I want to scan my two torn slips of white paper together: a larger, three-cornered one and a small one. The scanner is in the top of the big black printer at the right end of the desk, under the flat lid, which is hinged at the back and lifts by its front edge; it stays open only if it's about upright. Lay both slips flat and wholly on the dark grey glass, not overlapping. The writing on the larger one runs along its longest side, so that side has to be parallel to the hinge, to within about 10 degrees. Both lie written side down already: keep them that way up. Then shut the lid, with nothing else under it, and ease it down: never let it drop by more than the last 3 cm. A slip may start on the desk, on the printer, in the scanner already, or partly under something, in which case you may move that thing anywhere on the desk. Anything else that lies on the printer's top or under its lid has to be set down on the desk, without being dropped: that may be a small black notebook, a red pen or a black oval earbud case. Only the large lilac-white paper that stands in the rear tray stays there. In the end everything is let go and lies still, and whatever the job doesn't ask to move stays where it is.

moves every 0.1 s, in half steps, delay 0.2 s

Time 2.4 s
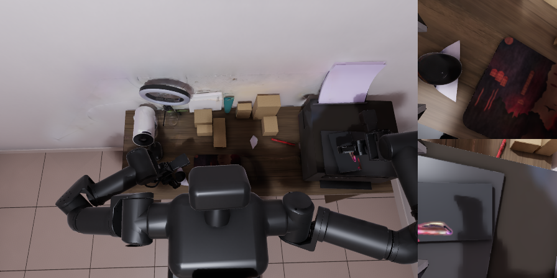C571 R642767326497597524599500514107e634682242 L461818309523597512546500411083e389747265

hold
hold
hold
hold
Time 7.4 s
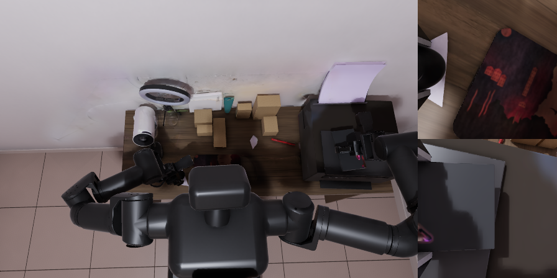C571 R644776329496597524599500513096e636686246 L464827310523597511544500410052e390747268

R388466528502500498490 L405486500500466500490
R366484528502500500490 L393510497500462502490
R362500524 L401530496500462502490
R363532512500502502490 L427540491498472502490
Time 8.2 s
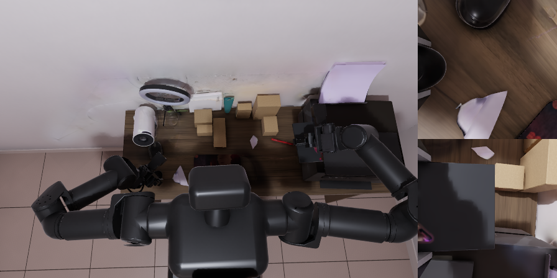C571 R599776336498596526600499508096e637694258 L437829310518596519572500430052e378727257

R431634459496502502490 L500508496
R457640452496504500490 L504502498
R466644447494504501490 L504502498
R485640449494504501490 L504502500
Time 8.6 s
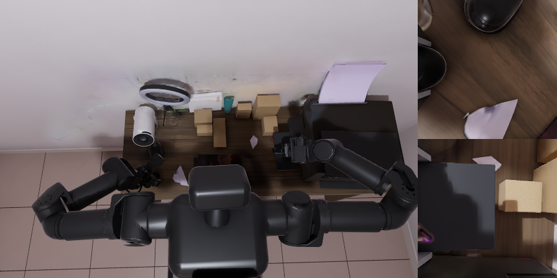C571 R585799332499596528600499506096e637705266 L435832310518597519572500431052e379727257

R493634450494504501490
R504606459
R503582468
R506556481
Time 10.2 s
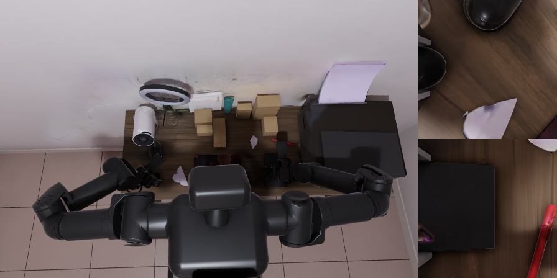C571 R582836321500597525600500502099e634723273 L435833310518597518573500431061e379728257

hold
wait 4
R502482482504494496500 L496474496
R502462462507490491500 L493446493
R508454421512478483500 L478414482
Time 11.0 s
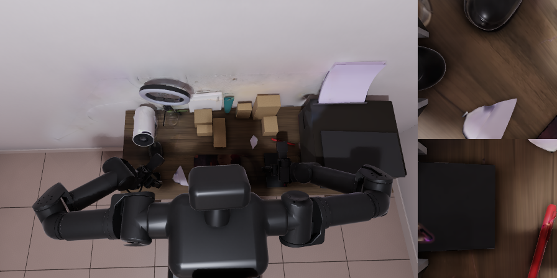C571 R583835321500597526600499503106e634722272 L435832309518597518573499431072e378725257

R515454394515468474500 L463398468
R524456381515464468500 L439408456
R531456390517462468500 L428428445
R540454401517462468500 L439448454
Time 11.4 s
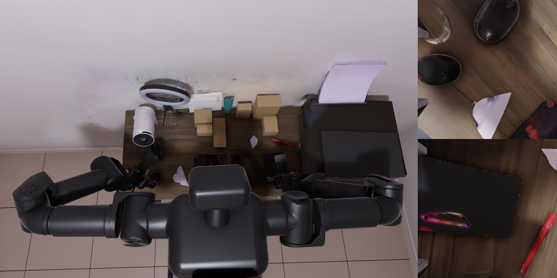C571 R586826307510592539596481520106e637714264 L430815306519596520573499432072e376700261

R549452411517464466500 L457460470
R557446428517464466500 L483478488
R560444438517462466500 L493492495
R568440453518462464500
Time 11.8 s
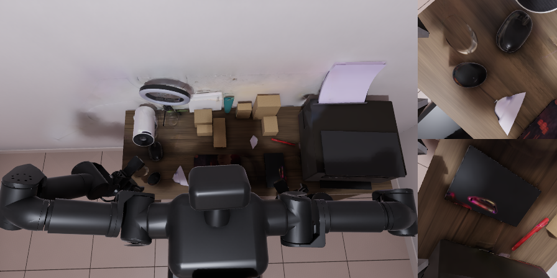C571 R595815292518580557579454540106e638703257 L420805299518597519573500431072e381676262

R571438463516464464500e489428467
R578434476518464464500e484424463
R579432488520464464500
R585428501520462464500
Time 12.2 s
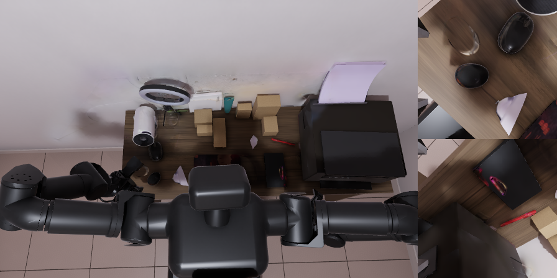C571 R608802284517565574552430550106e636689251 L420804298518597518573500431072e381675262

R587424509520462464500
R589424521519466466500e471434469
R583426530517470470500e470444465
R568444533514482478500
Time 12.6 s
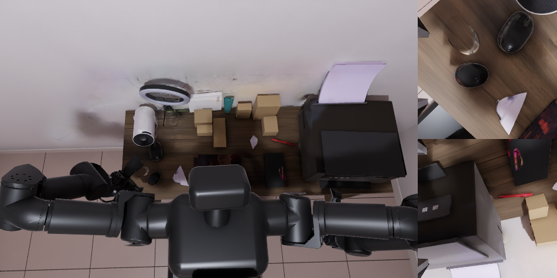C571 R623787286509549587518414547106e632676248 L420804298518597518573500431072e381675262

R547464531507490487500
R520484520502496496500
R509494507
hold
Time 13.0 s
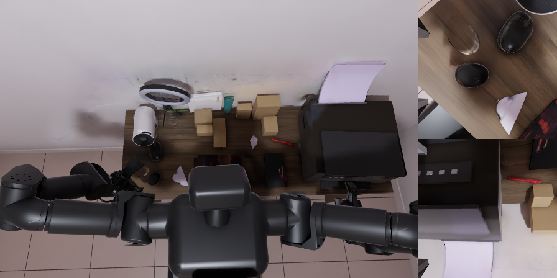C571 R635778291504542591502409542106e629669244 L420804298518597518573500431072e381675262

hold
R501506512500500500460
R501512526500500500460
R502516540502500500460
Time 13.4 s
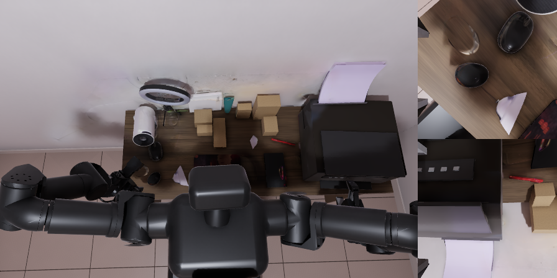C571 R635778292504542591501409542102e628669244 L420804298518597518573500431072e381675262

R503518546502500500460
R502518542500500500465
R500514538500500500477
R501512532502500500491
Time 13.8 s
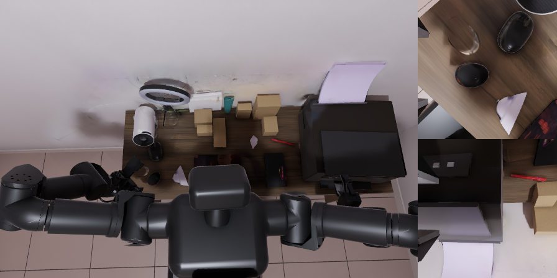C571 R636781299504542591502409542048e630672244 L420804298518597518573500431072e381675262

R501510526
R501494514
R501476506
R501456508e477462476
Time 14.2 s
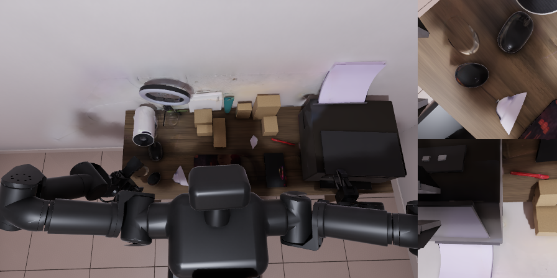C571 R636783304504542591502409542032e631674245 L420804298518597518573500431072e381675262

R500446516e471454471
R501422532500500500500
R501406544498498500500
R499398552490498499500
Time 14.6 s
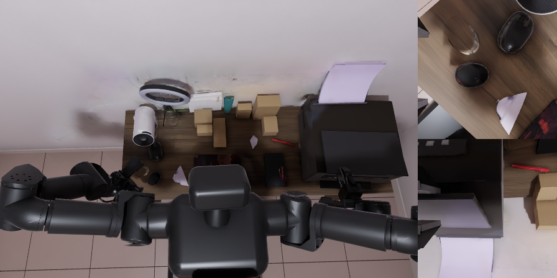C571 R636775306504543590502410543032e626666241 L420804298518597518573500431072e381675262

R499402552482498500500
R498406562478498500500e431432489
R499414570476498498500e441446498
R501418584478498498500
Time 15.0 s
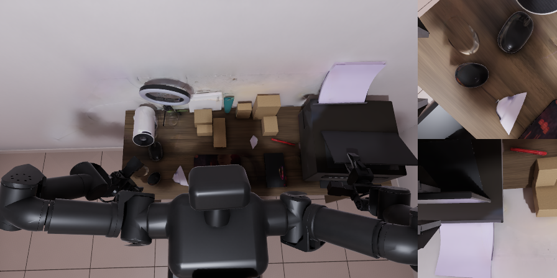C571 R637757315504553585504415553032e614651239 L420804298518597518573500431072e381675262

R501428592478496498500
R502444598476496498500
R502454602476496498500
R502468602476496498500e527512544
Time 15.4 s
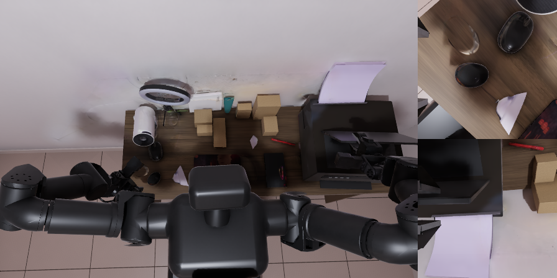C571 R637743331503568573505426568032e607644243 L420804298518597518573500431072e381675262

R502480600478498498500e544530538
R499486585486498501500
R497490565490498501500
R499500530494500499500
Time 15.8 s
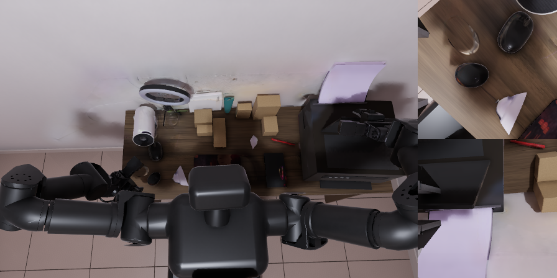C571 R638737350503580560504440580032e610645252 L420804298518597518573500431072e381675262

R499500512e516514494
Re515514486
R494498503
R496500500
